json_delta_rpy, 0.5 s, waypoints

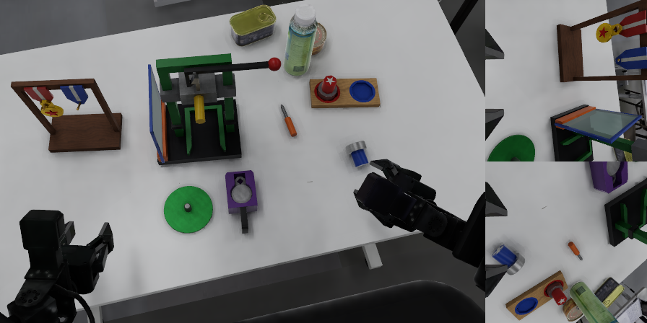R 400 -242 100, 69 24 -68, 67 -57 47, 52. L 381 255 119, 75 -14 -65, -19 -98 0, 53. Camera 136 32 900, 39 -6 -92, -16 -99 0

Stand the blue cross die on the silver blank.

{"right": {"position": {"x": 11.3, "y": -3.7, "z": -5.5}, "rotation": {"roll": -11.5, "pitch": -0.4, "yaw": 13.4}, "grip": 0.49}, "left": {"position": {"x": -5.4, "y": 10.4, "z": -3.0}, "rotation": {"roll": 0.4, "pitch": 0.4, "yaw": 0.9}, "grip": 0.51}}
